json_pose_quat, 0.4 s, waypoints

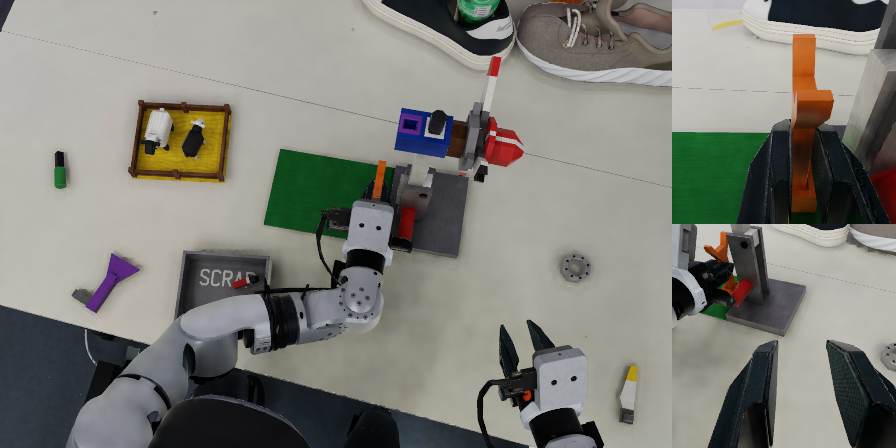R 247 -227 148, 83 42 -36, 45 -89 -2, 27. L 402 -27 66, 98 10 -19, 10 -100 0, 10. Camera 79 -60 947, 28 8 -96, 27 -96 0
{"right": {"position": [0.247, -0.227, 0.148], "rotation": [0.137, -0.802, -0.186, -0.551], "gripper": 0.027}, "left": {"position": [0.402, -0.027, 0.066], "rotation": [0.032, -0.770, -0.038, -0.636], "gripper": 0.010}}

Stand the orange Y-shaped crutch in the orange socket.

{"right": {"gripper": 0.028}, "left": {"position": [0.403, -0.024, 0.064], "rotation": [0.037, -0.775, -0.035, -0.630], "gripper": 0.025}}
